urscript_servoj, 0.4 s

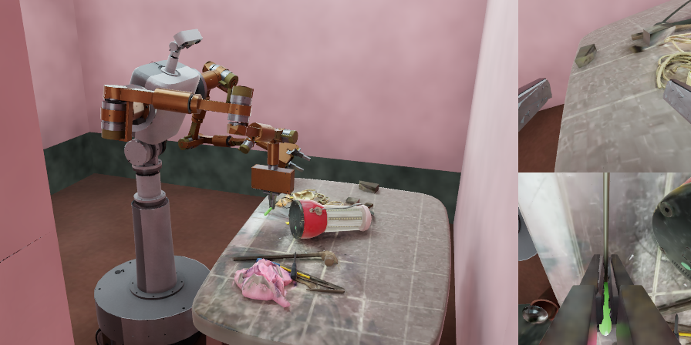R joints 19 81 -9 -75 90 74 -4, 432 -61 114, 0 -1 -100, 100 -7 0, 2. L joints 85 97 -87 -117 30 32 -13, 425 445 117, 93 -2 -36, -13 -95 -29, 84. Camera 958 -1684 872, -32 88 -34, 94 34 0
servoj([0.3376, 1.4109, -0.1576, -1.3033, 1.5625, 1.2867, -0.0761]) # right
rq_move(249) # right
servoj([1.4898, 1.6962, -1.5137, -2.0492, 0.5280, 0.5596, -0.2285]) # left
rq_move(1) # left

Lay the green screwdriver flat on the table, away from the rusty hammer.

servoj([0.2119, 1.6980, -0.1567, -1.0695, 1.4638, 1.2524, 0.2010]) # right
rq_move(255) # right
servoj([1.4858, 1.6919, -1.5123, -2.0527, 0.5260, 0.5674, -0.2276]) # left
